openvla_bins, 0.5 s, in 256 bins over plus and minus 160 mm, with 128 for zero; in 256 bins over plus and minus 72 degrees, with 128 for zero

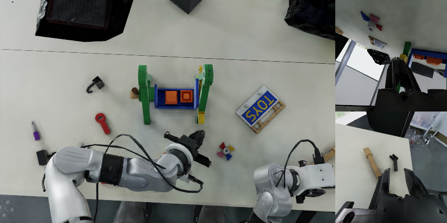R 372 176 769, 86 19 47, 2 91 -41, 29. L 82 58 780, 54 -45 71, -84 -35 42, 0. Camera 834, 0 -24 -97

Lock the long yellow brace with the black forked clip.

139 132 140 128 125 126 90 128 128 128 128 128 128 0
